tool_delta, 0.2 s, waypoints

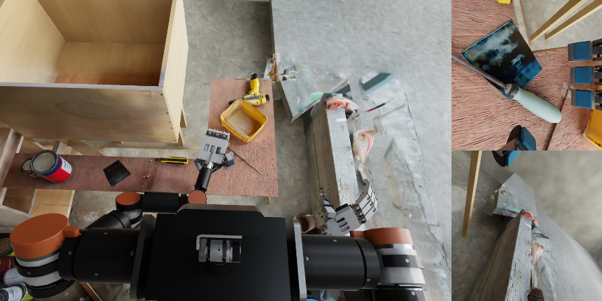R 482 1047 312, 1 60 80, -100 -1 2, 142, tips -102 -34 149, -164 -200 127, -135 -219 125, -105 -237 123. L 9 1048 473, 0 100 0, -29 0 96, 68, tips -103 57 140, -115 141 143, -87 155 141, -56 165 136. Camera 1111, 2 90 43, 100 -2 0

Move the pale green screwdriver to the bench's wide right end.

L498502516500500500513t500497501i495508501m495509501r495509502
